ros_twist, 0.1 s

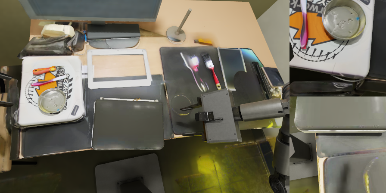R 361 -161 117, 10 61 -79, 99 -16 0, 79. L 526 364 152, -3 -58 -82, -99 -10 11, 80. Camera 305 91 652, 29 -22 -93, -18 -97 17

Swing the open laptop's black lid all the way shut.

finished: true
